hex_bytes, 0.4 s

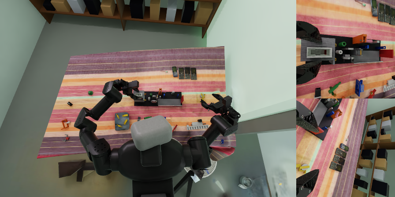R 422 1036 336, -36 56 75, 91 1 42, 92. L -102 1131 386, 50 87 -2, -2 -1 -100, 46. Camera 1286, -1 96 30, 100 2 0

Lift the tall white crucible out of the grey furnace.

8008008008008008000008098087FF8017FD7FFFE7
